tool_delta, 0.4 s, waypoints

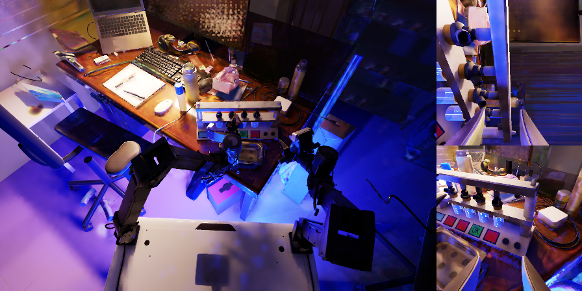R 251 707 499, -40 21 89, 91 0 41, 46. L 61 683 581, 14 1 99, 2 -100 0, 38. Camera 839, -1 83 56, 100 1 0

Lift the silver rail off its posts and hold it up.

R500500500500500500499 L497499512500499498498
